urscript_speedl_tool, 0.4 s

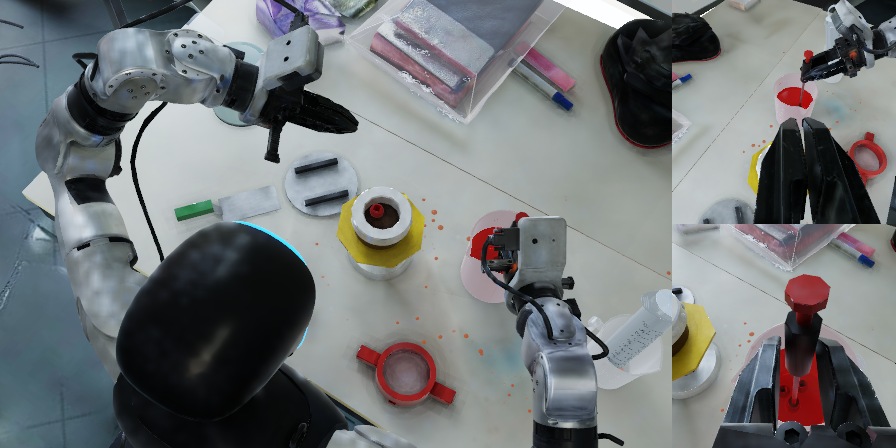R 218 763 369, -2 42 91, 100 -1 3, 17. L 12 604 423, 90 44 -7, -8 0 -100, 0. Camera 927, 0 89 45, 100 0 0

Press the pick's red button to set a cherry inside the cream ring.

speedl(in_tool([0.193, -0.007, -0.072, 0.04, 0.00, -0.02]), a=5) # right
rq_move(255) # right
speedl(in_tool([0.000, 0.000, 0.000, 0.00, 0.00, 0.00]), a=5) # left
rq_move(254) # left
